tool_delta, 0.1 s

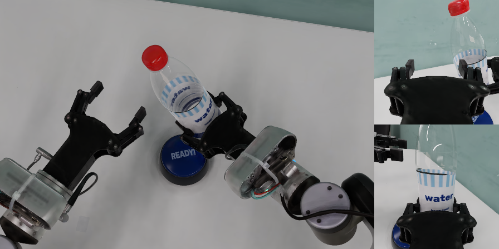R 15 702 321, -63 33 70, 68 -21 71, 55. L -104 640 307, 54 0 84, 84 0 -54, 69. Camera 820, 0 92 40, 100 1 0

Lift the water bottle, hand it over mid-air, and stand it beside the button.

R520496526495515511483 L501505505500500500501
